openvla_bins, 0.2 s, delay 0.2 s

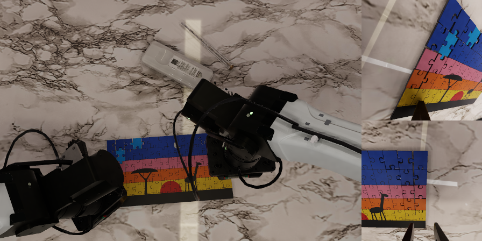R 87 79 834, -6 34 94, 99 -6 9, 23. L -103 128 844, 42 10 90, 72 -63 -27, 0. Camera 859, 2 -32 -95

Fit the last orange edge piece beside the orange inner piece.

128 128 129 128 128 128 63 128 128 128 128 128 128 0
